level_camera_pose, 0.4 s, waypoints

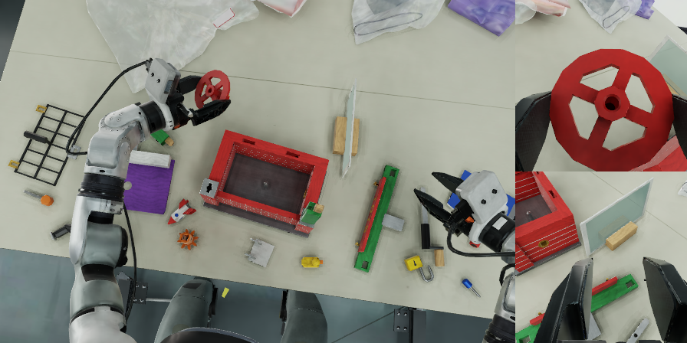R 260 667 144, -57 49 66, 75 -3 66, 34. L -79 722 323, 80 29 52, 59 -40 -70, 76. Camera 837, 0 97 24, 100 0 0
R565667286443549566575497566034 L480681331580529552559460430076

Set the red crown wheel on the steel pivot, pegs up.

R533664300422540548542477588034 L485669320586483548530440426035
